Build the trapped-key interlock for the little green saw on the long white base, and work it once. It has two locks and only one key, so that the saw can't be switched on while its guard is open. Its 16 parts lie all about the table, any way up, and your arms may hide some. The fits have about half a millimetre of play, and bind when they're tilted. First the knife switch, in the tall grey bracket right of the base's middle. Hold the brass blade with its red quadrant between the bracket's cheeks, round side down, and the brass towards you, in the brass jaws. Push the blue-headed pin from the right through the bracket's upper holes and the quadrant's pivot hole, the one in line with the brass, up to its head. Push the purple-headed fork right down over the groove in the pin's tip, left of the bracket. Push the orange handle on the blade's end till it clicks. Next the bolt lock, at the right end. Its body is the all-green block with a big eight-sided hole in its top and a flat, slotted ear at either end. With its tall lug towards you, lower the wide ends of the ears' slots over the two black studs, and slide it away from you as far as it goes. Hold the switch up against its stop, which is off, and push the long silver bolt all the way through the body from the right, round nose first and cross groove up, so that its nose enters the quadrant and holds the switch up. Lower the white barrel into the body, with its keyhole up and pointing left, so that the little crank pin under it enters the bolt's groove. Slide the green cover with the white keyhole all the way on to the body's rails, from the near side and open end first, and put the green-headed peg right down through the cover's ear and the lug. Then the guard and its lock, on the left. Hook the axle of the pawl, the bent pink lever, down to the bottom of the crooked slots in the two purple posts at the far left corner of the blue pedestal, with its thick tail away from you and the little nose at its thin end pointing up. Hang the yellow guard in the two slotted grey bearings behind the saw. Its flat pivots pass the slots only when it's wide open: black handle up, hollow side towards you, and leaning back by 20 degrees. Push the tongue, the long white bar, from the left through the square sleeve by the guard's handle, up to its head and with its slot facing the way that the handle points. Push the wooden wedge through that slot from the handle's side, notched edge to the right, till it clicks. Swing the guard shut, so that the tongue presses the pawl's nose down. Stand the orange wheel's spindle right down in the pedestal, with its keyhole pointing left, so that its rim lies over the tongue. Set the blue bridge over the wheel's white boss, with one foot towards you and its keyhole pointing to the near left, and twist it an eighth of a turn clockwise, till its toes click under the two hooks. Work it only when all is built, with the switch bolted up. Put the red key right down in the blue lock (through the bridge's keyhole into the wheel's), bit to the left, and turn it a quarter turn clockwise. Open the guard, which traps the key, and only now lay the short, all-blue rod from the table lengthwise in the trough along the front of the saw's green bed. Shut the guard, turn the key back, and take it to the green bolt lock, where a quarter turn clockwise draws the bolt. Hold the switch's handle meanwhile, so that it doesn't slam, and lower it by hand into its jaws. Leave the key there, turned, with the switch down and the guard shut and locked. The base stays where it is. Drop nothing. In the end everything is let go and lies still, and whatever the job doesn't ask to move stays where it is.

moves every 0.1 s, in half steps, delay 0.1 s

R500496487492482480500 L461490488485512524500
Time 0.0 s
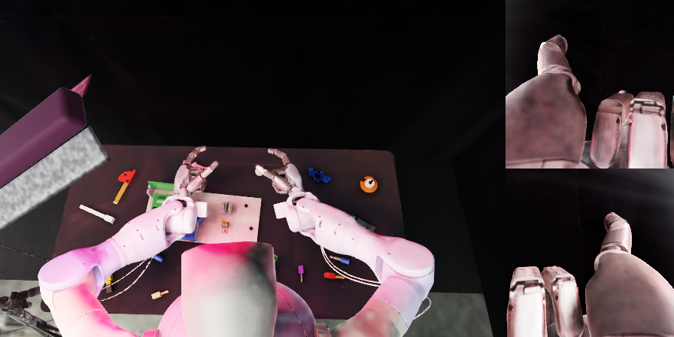C566 R510760367411498545464444426094e594719278 L469756368583489554460557572098e392718270

R498490474486464463500 L424480478470524548500
R502484474484462458500 L400472479468524556500
R502488471484460458500 L406474477468524556500
R502488471484460458500 L407472476468524556500
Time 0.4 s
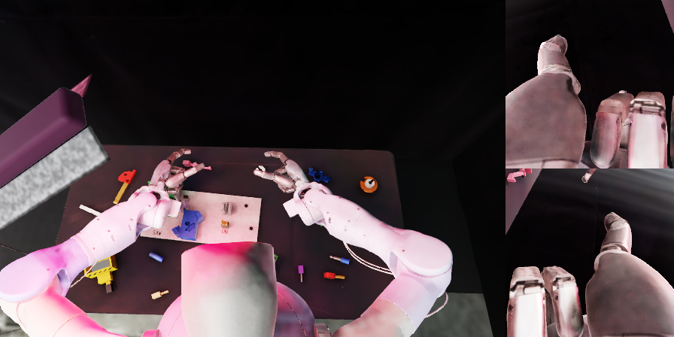C566 R509759362406526520468445423094e598707279 L455753363588528538453557567098e381701266

R500488470484460458500 L407472476468526556500
R500486470484460458500 L408472476467526555500
R499488472482460457500 L408474476467526555500
R497488471482460457500 L411474476468526556500
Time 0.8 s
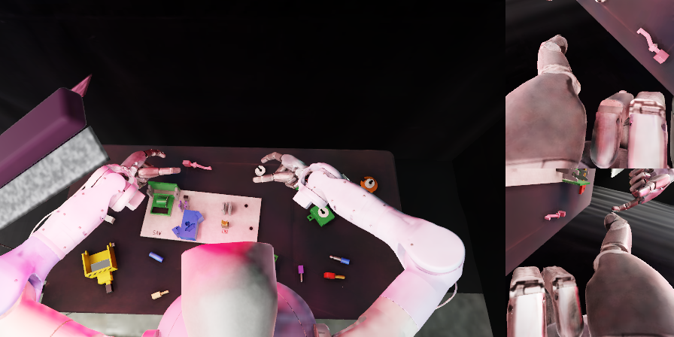C566 R509756355418555487475444421094e597695282 L435748358572569508443552564098e378685261

R497488471484460458500 L413474477468526556500e537384529
R497488471484460458500 L412470478468526556500
R497488471484458458500e434436540 L410468477468526556500
R498488470484458458500e421432538 L413474477466526556500
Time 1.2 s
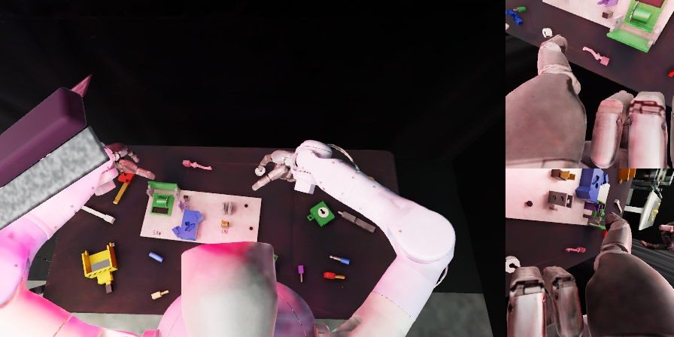C566 R508754349448574458480441422094e589685289 L415743352537590476436543564098e384667266

R497486471485460456500 L413474477466528556500
R498494483491478475500 L453484486481516531500
R497498496498494495500 L490496497496504507500e515484506
Le509488500
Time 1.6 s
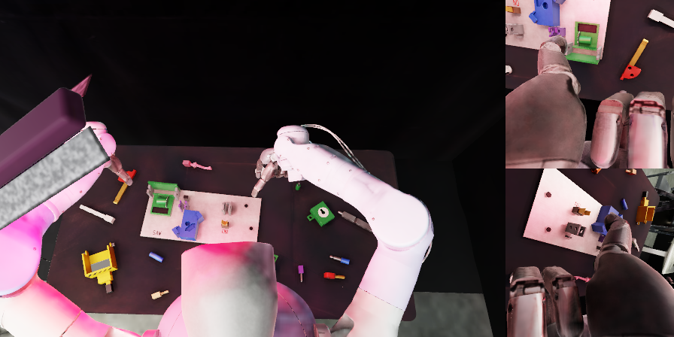C566 R508752344476579443483439423094e576676294 L402739348505590457434535566098e393659271

hold
hold
hold
hold
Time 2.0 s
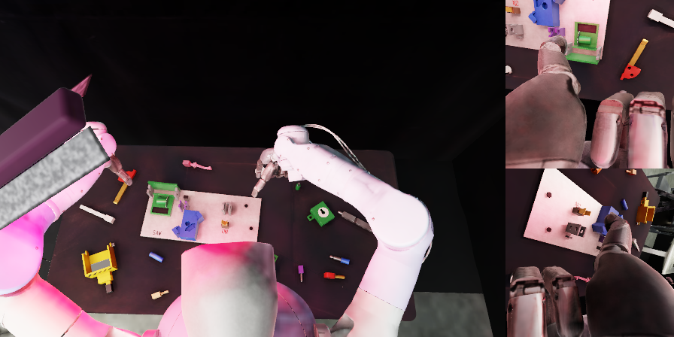C566 R508752344476579443483439423094e577676294 L402739348504590457434535567098e394657271

hold
R539492516504504488500 L505498469490500497500
R580486533509508478500 L509496437480500494500
R592482540513510475500 L506494429477500492500
R593482538513510475500e499450484 L506494429477500492500e509466482
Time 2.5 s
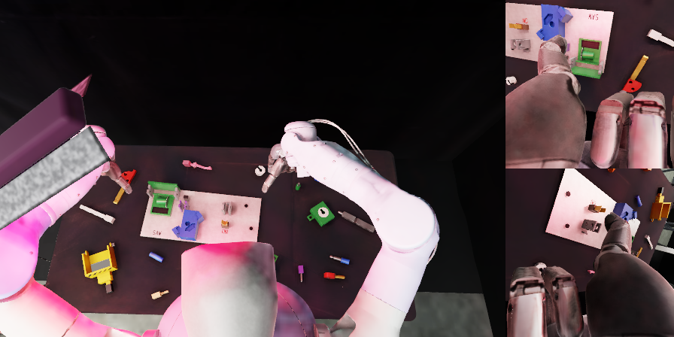C566 R519751349483583447474445421094e578673293 L403739339507585448435543563098e393656268

R593480538512510477500e491446484 L507494427476502494500e516462483
R590478539513510475500 L509492428476502494500
R590482539511510474500 L508494429477500492500
R593482538511512474500 L506494429477500492500e515472485
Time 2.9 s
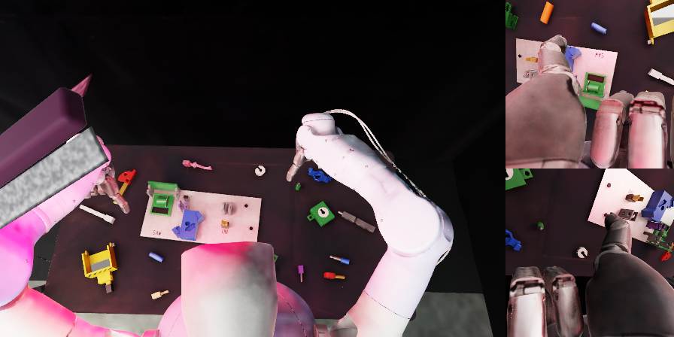C566 R539747357496590456459458419094e578666290 L405738323511574434438557554098e394650264

R552488521507506486500e488476493 L504496459486500497500e521474495
R512496507e486480497 L500496491
hold
hold
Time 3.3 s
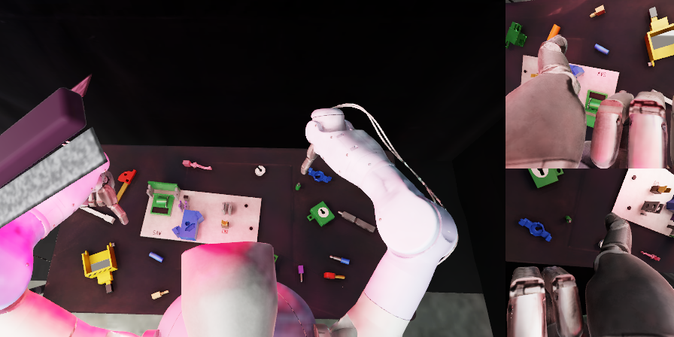C566 R548745361502592460453466419094e577662289 L405737316512568428440563549098e396647263

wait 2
R502508479493492492500 L544506512515510497500
R505514460486482484500 L589512524529518493500
R508516455483476480500 L605512528534520491500e535470503
R508516455483476480500e456470502 L602512529534522491500e544466507
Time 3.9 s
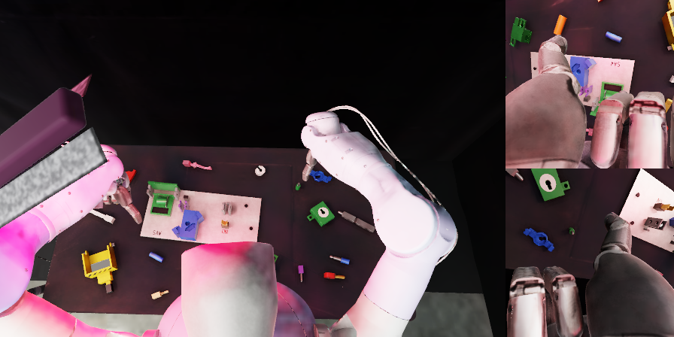C566 R549747355513588455457464417094e575661289 L418739320509577437446557563098e397645262

R507516456483478480500e447464502 L600512528535522494500
R506514458484478478500 L603512527535520494500
R508516455483476480500 L603514527533520493500
R508514455483476480500 L603514527533520493500e543490525
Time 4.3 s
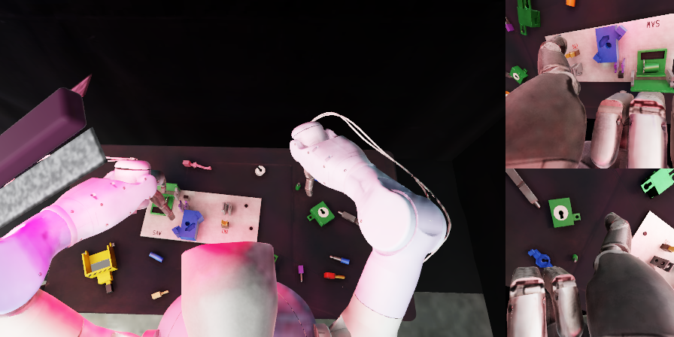C566 R550751346534578448466459415094e567657290 L440742326506591459461540583098e404641265

R508514455483478480500e443476501 L603514527533520493500e550490529
R508516455483478480500e432474500 L603514527533522493500
R505508478493486487500 L558510515519514494500
R501502494 L514504503
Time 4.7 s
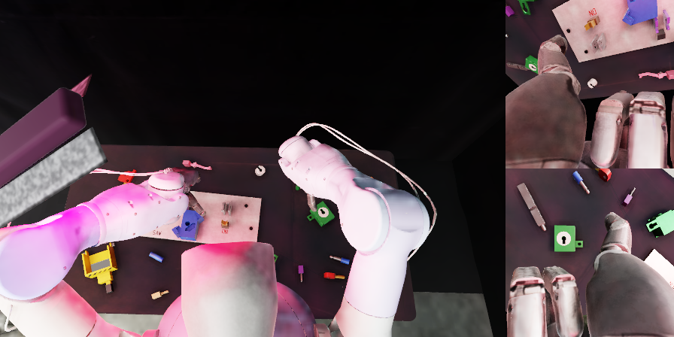C566 R552754336552567447473453416094e559654290 L460744332506598480475521595098e412640270

hold
hold
hold
L462522512505486498487
L423544522511472497487
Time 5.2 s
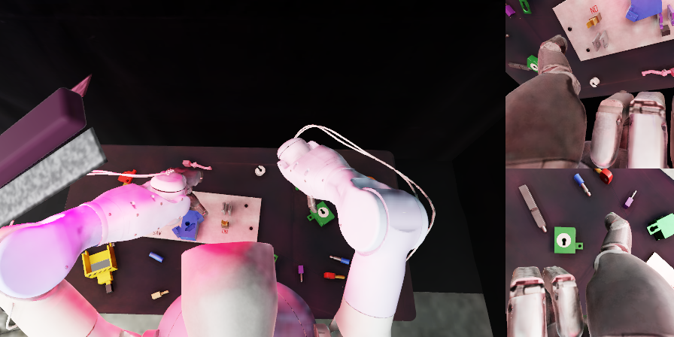C566 R552754336553566447474454415094e558653290 L459746333507598482474519595094e412641271

L408552524514468496485
L409552527514468496491e492516511
L409552527512468495487e501516516
L409550527514468496492
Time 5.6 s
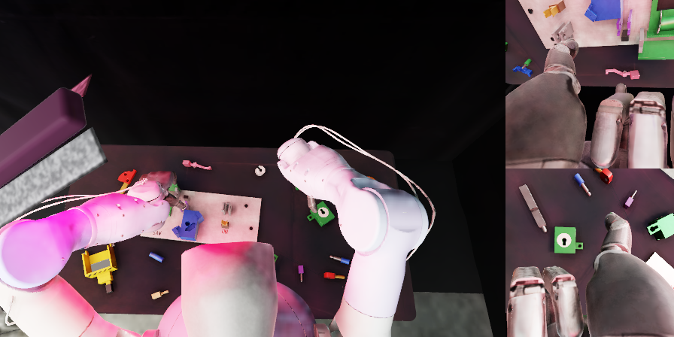C566 R552754336554566447474454415094e558653290 L441756338514599494453512588071e407646273

L410552525514468496487
L410552525512468495491
L408552524512468495487e491540522
L408554524512468495491e494542524
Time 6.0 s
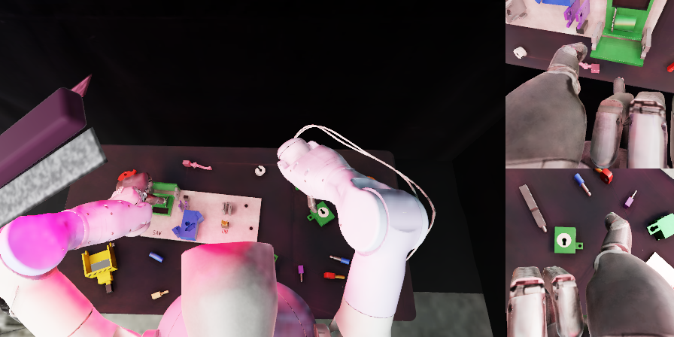C566 R552754336554566447474454415094e558653290 L421767344517598508434506575052e402655276

L412552526513470498487
L410552525514468496491
L410552525512468495495
L408554524512468495500
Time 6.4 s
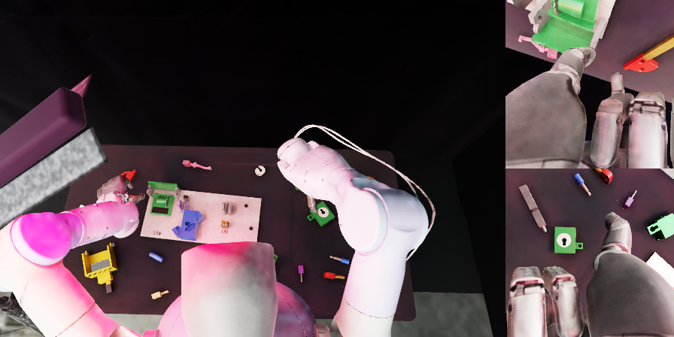C566 R552754336554566447474454415094e558653290 L402778350516596522418501557034e398666279

L408554524514468496500
L408554524514468496500
L448532513506482497500
L488508501
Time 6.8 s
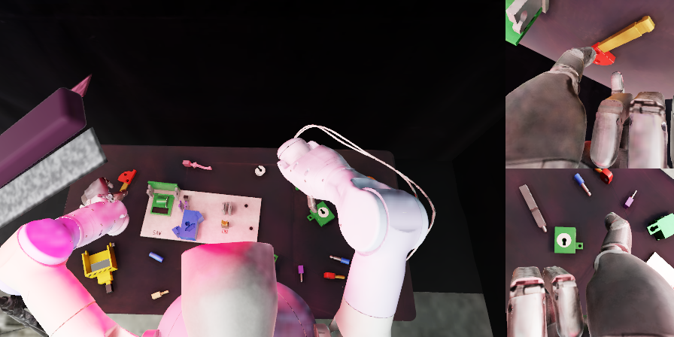C566 R552754336554566447474454415094e558653290 L383788355513593534408500538033e393679280

hold
hold
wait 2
L499526506
L498552512
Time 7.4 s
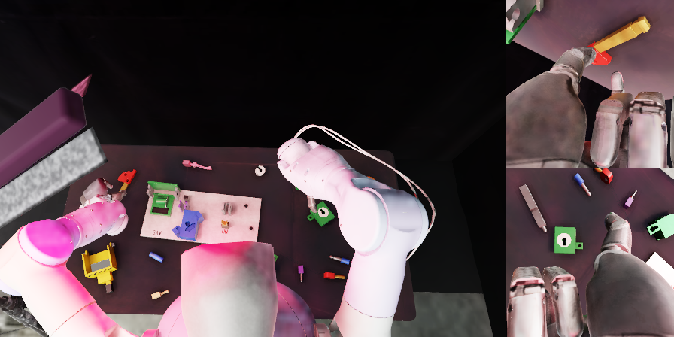C566 R552754336554566447474454415094e558653290 L383789356513593534407500537033e393682280

L502558510
L504552509
L505532507502502501492
L504514505502502501492
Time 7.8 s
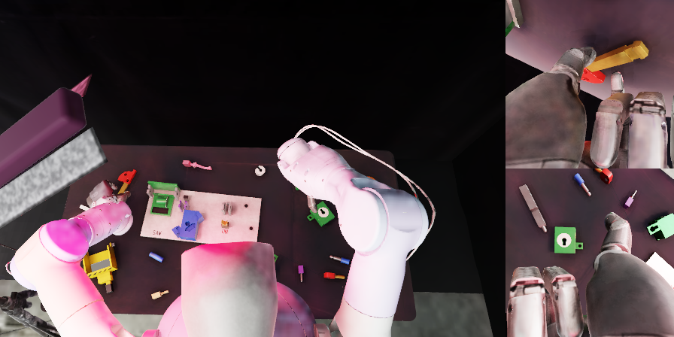C566 R552754336554566447474454415094e558653290 L383800358513593534407500537031e396691283

L500504504500500500491
L501502503498500499495
L500502500500500500480
L500502500500500500483
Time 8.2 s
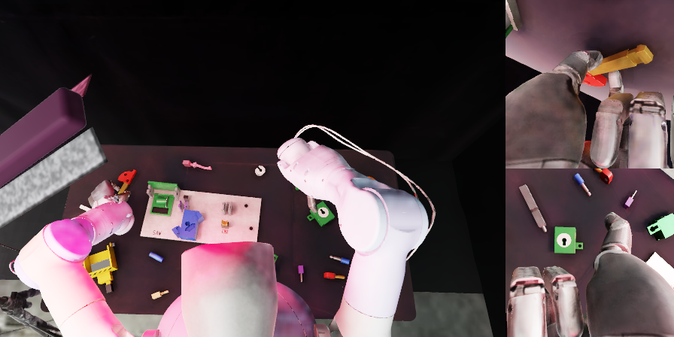C566 R552754336554566447474454415094e558653290 L383801359513593534407499538016e396693283

L500500500500500500488
L501500498500500500488
L501502498500500500489
hold
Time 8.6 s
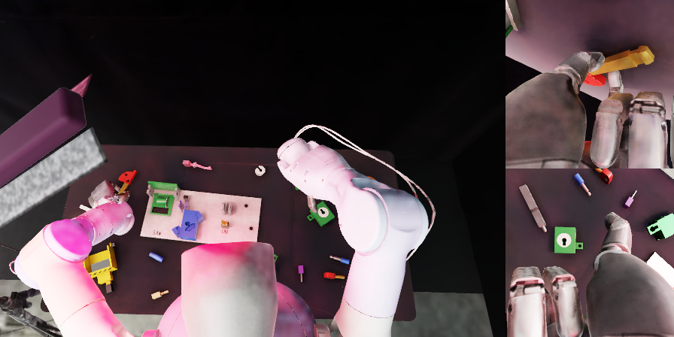C566 R552754336554566447474454415094e558653290 L383801359513593535407499538014e396692283

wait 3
R496500495497514510500 L509472500499500497490
R493502492496528520500 L515442501500500496490
R494504490495532522494 L545428508502500488490
R491504491495532522494e504496497 L574434505502500479490
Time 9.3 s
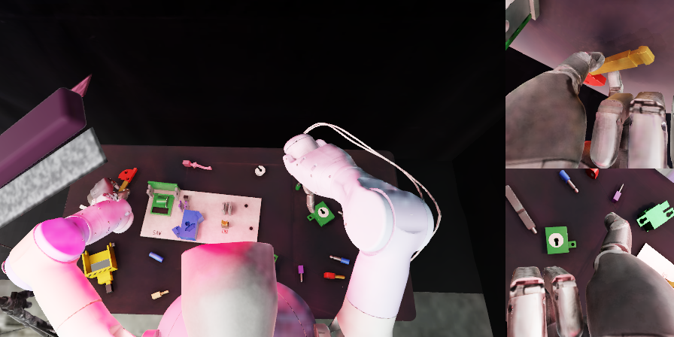C566 R551754335539570440468449420093e561654290 L387793359517593534408503538014e395686282

R491502491495532522494e502494496 L589438499501502476490
R491500491495530522500 L591444494500504475490
R492502489497530523500 L595450491498504474490
R491504491497532523500 L596456485495504475490
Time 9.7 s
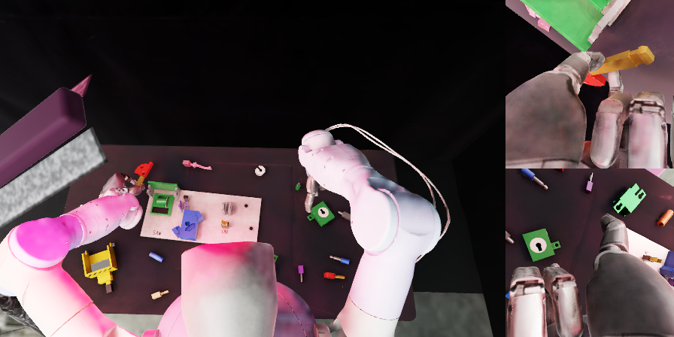C566 R549755333512571431459440431085e564654289 L406782358534588533410520540014e393676279

R491504491495532522494 L596460481495504475490
R492502489495530522494e519500494 L597464479495506475490
R492502489495530522494e520500492 L599470475493506474490
R491502491495532522500 L599474471493506474490
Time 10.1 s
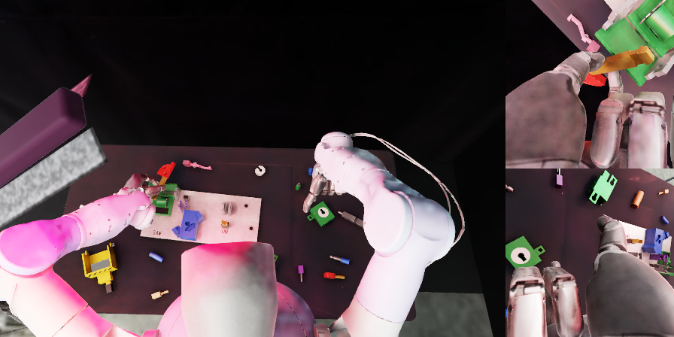C566 R547755331483569429456431443078e570654287 L427774353552581527418538542014e391672276

R492504489495532522500 L599478466492508473490
R492504489497530523500 L599480466490508472490
R491502491497530523494 L598484464487508473490e509500509
R491502491495532522494 L597486461487508473490e511502510
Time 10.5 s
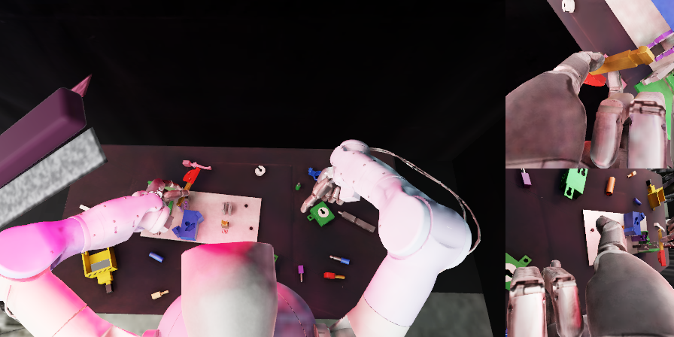C566 R545756329455561434457421456074e576655285 L449770346569571518430558542014e391672276

R490502488495532522494 L598486459487508473490
R490502488495532522500 L597488458484506471490
R491502491496532525500 L598488457483506468490
R491504491496530525500 L598490457483506468490
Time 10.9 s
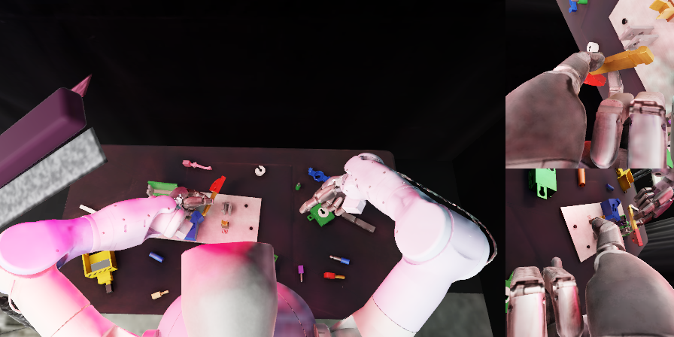C566 R542756326431549446462413469066e584657281 L470767337583555507446576537014e393675278

R492504489495530522500 L596490456481506467490
R492502489495532522495 L597488454481506467490
R491502491497532523495 L597486454479504466490
R489502490497532523500 L597484454478504464490
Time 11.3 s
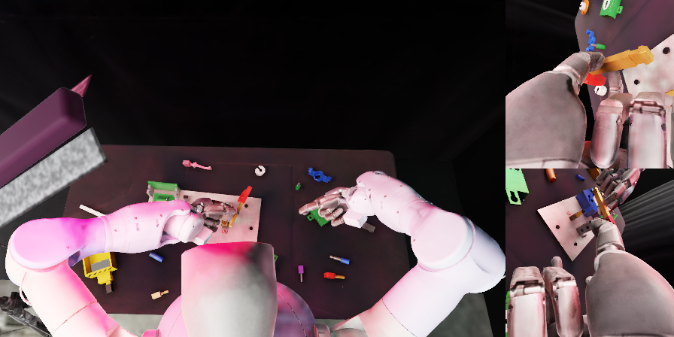C566 R541757324413534463472406480062e592660277 L491764327594533497468591527014e396682282

R489502490495532522500 L596482456480504465490
R491502491495530522500 L594480455480504465490
R492502489497530523500 L593476452480506465490
R492504489495532522500 L593474452481506467490
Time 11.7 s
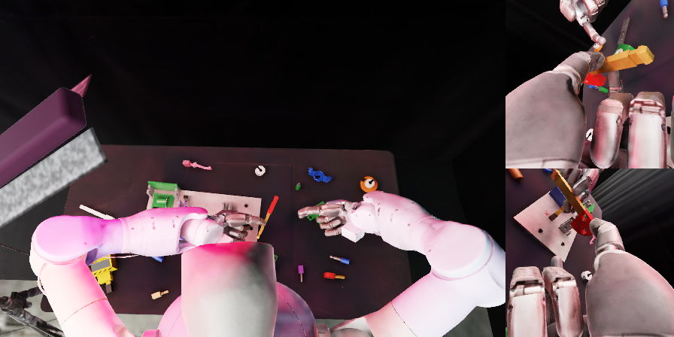C566 R539757322403517484485402489061e599664272 L512760317599506491495599512014e400691286

R494502494497518514500 L552484473490504481490
R498500499500504504500 L513496493e503516499
hold
hold
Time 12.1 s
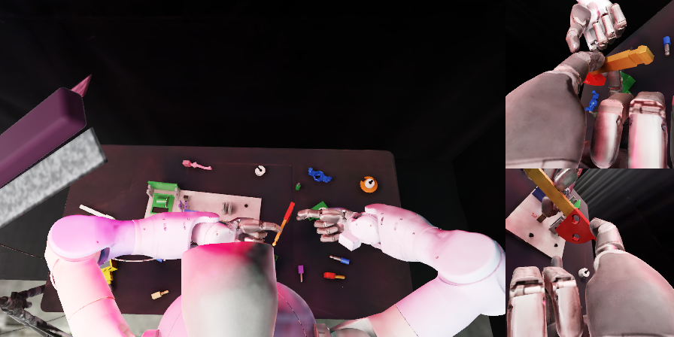C566 R538757321401509495491401492061e602666270 L521757312599494488507600505014e404697288

hold
hold
R484500496499500497500
R466500491
R463500494
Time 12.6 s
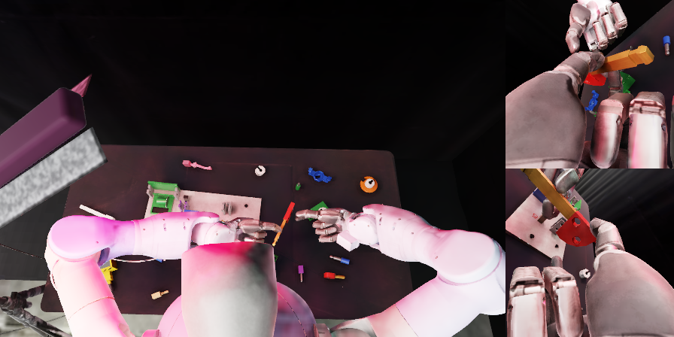C566 R535757321401510495491401492061e602666270 L521757312599494488507600505014e404697288

R466502496499502497500
R470504498
R471504498
R484502501500500500491
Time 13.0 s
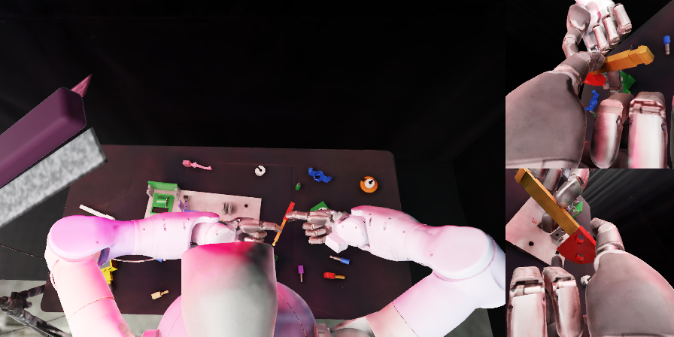C566 R528758320401511495489401492061e600665272 L521757312599494488507600506014e404697288

R495502504500500500491
R500502504500500500491
R499500502499500502495
R499500502500500500460
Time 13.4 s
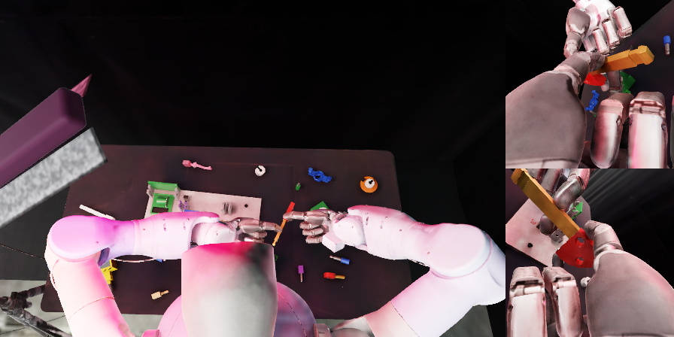C566 R527758320401511495489401492048e599666273 L521757312599494488507600506014e404697288

R499500502500500500460
R500500500500500500460
R500500500500500500460
R500500500500500500460
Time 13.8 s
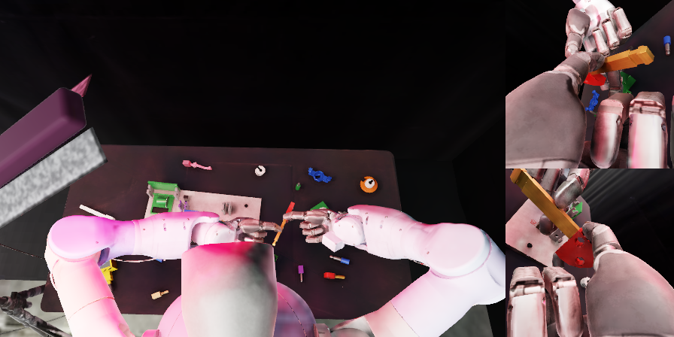C566 R527758321401511495490401492044e599666274 L521757312599494488507600506014e404697288

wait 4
L500500500500500500514
L500500500500500500508
L500500500500500500505
hold
hold
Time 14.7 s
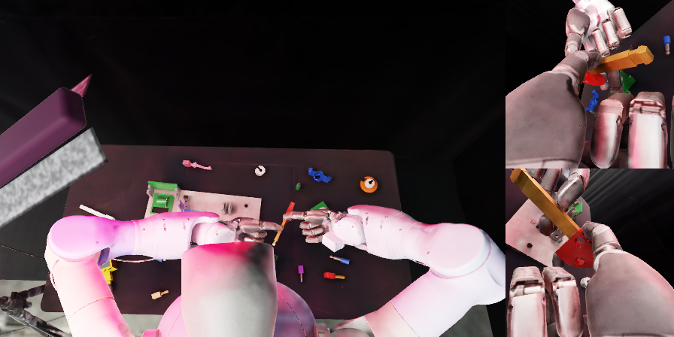C566 R527758321401511495490401492044e599666274 L521757312599494488507600506019e404697288

hold
L500500500500500500512
L499500497500500500512
L497500496500500500506
L497500496
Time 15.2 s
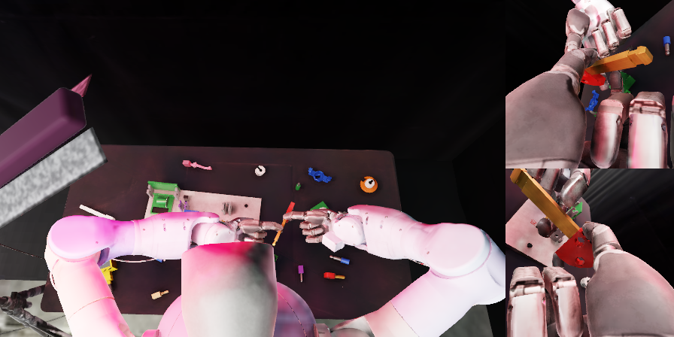C566 R527758321401511495490401492044e599666274 L521757312599494488507600506029e403697288

L478500500
L460502504
L453502507
L454502505
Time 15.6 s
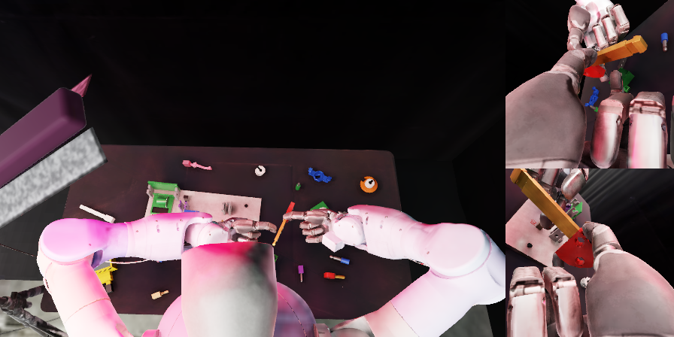C566 R527758321401511495490401492044e599666274 L515758312599494488507600506029e400696286

L474500502
L493500501
hold
hold
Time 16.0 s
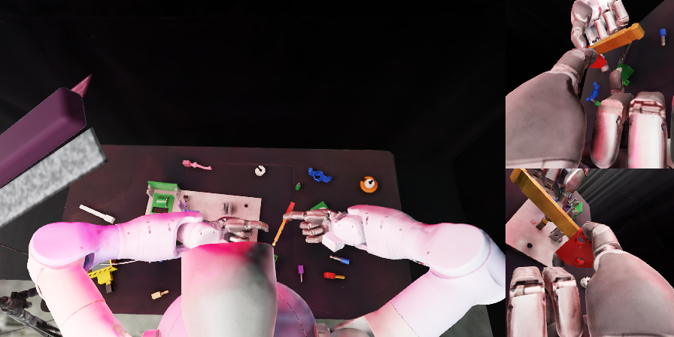C566 R527758321401511495490401492044e599666274 L511758313599494488507600506029e396695283

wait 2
R495494504 L475486500529512502500
R491490509503498504490 L451472503557524503500
R488488510 L451466503564530502500
R489488508503500504490 L455466499563532504500
R489488508 L462466498562534506500
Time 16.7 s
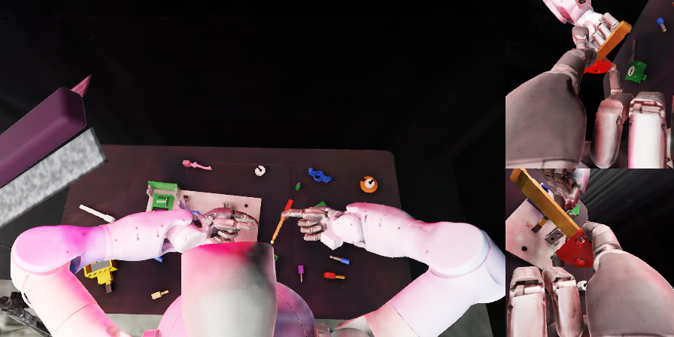C566 R525756322401509495492401491044e598666274 L502753313595504469509590543029e392689279

R488488510503498504490 L468466497562534508500
R488488510 L476468499561534509500
R489488508504498502490 L481468501560534511500
R488488510 L490466506560534511500
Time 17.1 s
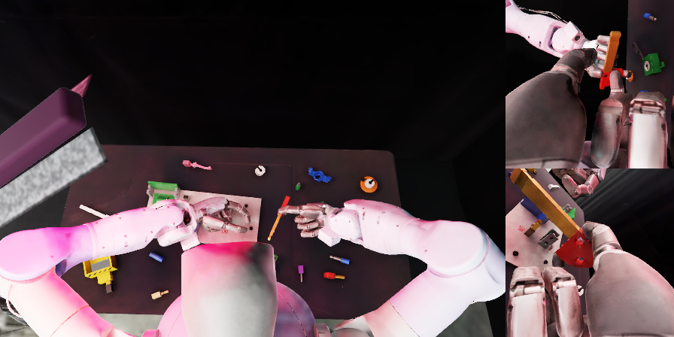C566 R523753324400507494494401489044e598666275 L495746313583529453520563575029e389681276

R490488511503500504490 L495466509561534512500
R490488511 L501466512561534512500
R489488508503498504490 L505466516561534512500
R489488508 L511466517561536512500
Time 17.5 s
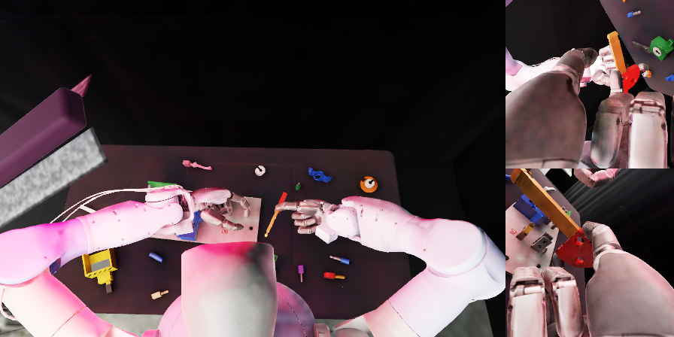C566 R521751326400505494496401487044e597665275 L495739315567558454538527589029e390674275

R488488510503498504490 L517464516561536512500
R488486510 L522464514560536511496e520472509
R489488508503500504490 L525464513559538513500e522474509
R488488510 L528466508559540513500
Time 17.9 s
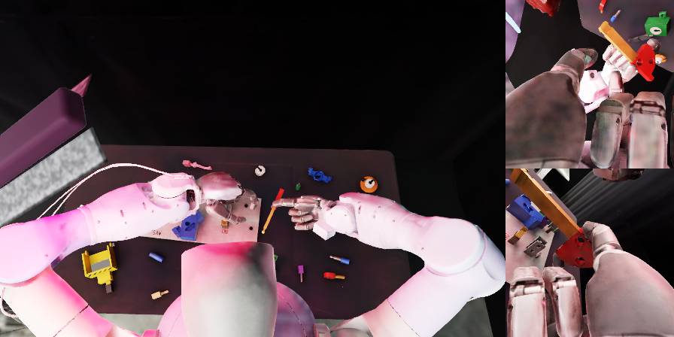C566 R518748328400503492499401485044e596665276 L498732318549582471561492579028e395667277

R488488510504498502490 L529468504556542514500
R491488509 L530476502553544515500
R491488509503498504490 L530480502553546515500
R488486510 L528486499551546518500
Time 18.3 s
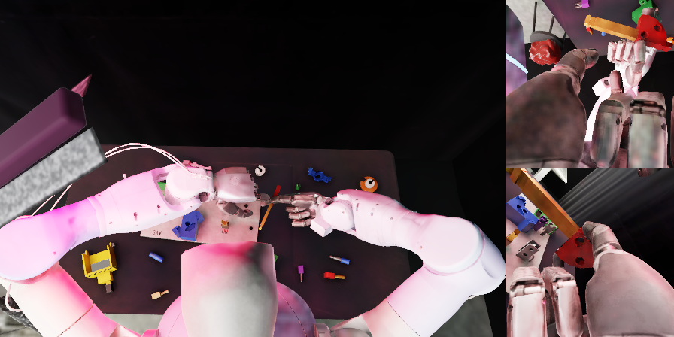C566 R516746330400501491500401483044e595665277 L504726320534594495584472547027e402659279

R488488510503500504490 L524490497550546522500
R488488510 L520498497549548523500
R489488508503498504490 L514504499547550527500
R488488510 L507510504543548530500
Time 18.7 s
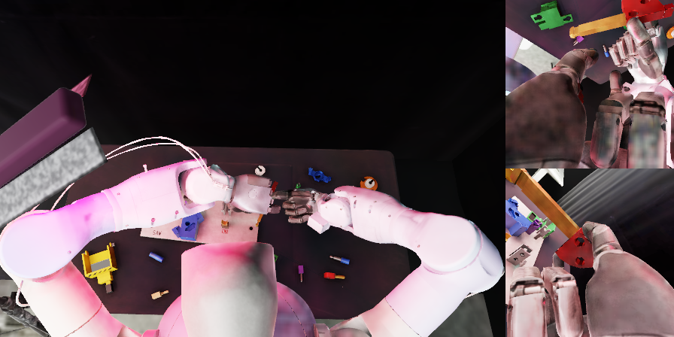C566 R514743332400499491503402481044e594665278 L509724319520595522597478504027e412652280

R488488510503498504490 L501514507542548531500
R489488508 L493518514542546536500
R489488508504500502490 L487518520541544538500e569456485
R494492506 L492510511523524521500e546468486
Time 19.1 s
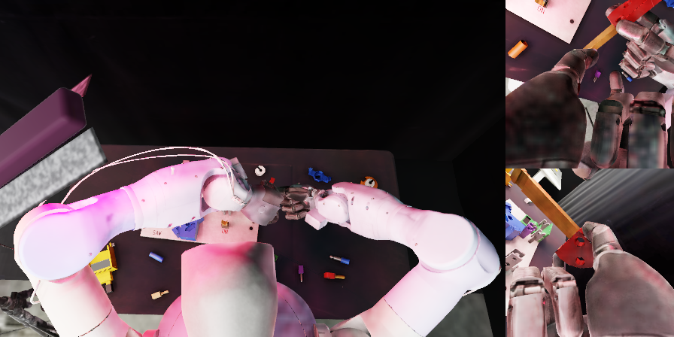C566 R511740333401497490506402479044e593665279 L508728322509588547594508467027e422646280

L499502502505506507500
hold
hold
hold
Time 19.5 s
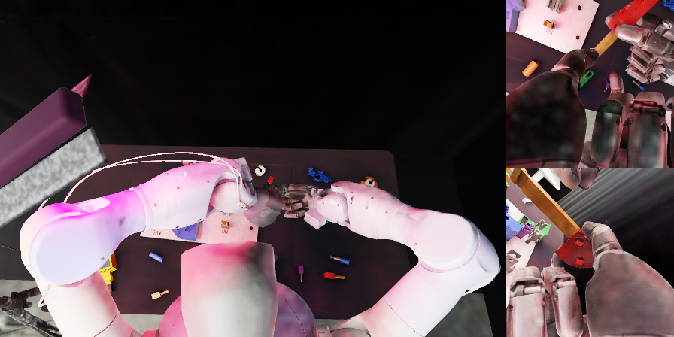C566 R511740334401496490506403478044e593665279 L507729323507586551591516462027e427642279

hold
L498516508
L495532518
L498534517
L501530516e524502506
L501528514e527500505
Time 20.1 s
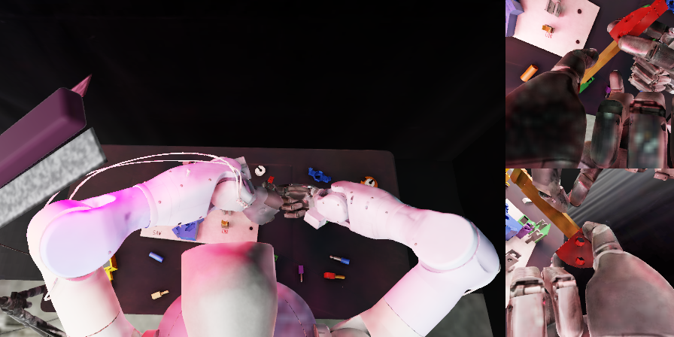C566 R511740334401496490506403478044e593665279 L507734326506586551591516462027e429645281

L503526515
L501518507501502498490
L501508498499502497490
L499504497498500499491
